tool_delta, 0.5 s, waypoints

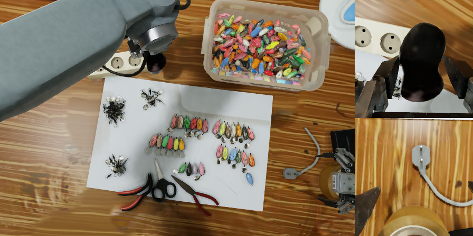R 373 689 -83, -33 94 1, 2 0 100, 101. L -47 656 233, -4 99 12, 92 -1 39, 53. Camera 748, 3 99 10, 100 -3 0

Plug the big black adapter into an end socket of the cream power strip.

R505502501499502500500 L500500500500500500460
